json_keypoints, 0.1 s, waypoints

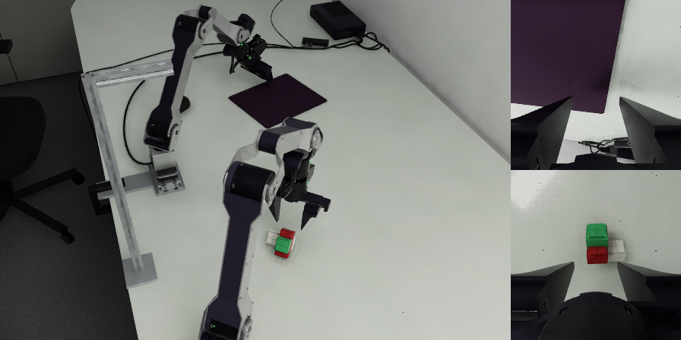R 229 -38 89, -6 -6 -100, -73 68 0, 57. L 410 629 31, 59 8 -81, -30 94 -13, 53. Camera -88 -726 955, 24 69 -68, 95 -32 0
{"right": {"points": [236.3, -30.1, 208.5, 257.8, -63.9, 89.0, 201.2, -11.7, 88.9]}, "left": {"points": [339.8, 620.1, 127.8, 399.3, 663.9, 26.4, 421.4, 595.0, 35.9]}}

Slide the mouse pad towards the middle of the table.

{"right": {"points": [234.4, -30.5, 206.4, 254.8, -64.7, 87.1, 199.1, -13.4, 86.9]}, "left": {"points": [337.9, 620.6, 125.7, 397.4, 664.2, 24.4, 419.5, 596.0, 33.9]}}
